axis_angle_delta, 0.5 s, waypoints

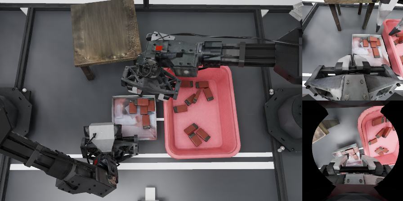R 53 -1 100, -14 3 -99, -27 -96 1, 42. L -31 110 54, 75 4 -66, 5 -100 0, 2. Camera -172 0 795, 29 -1 -96, 0 -100 1

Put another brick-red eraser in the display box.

right position: -1.6 -6.2 0.8; rotation: -0.04 -0.14 -0.99 35.3; gripper: 3.5
left position: 0.0 0.0 0.0; gripper: 0.0
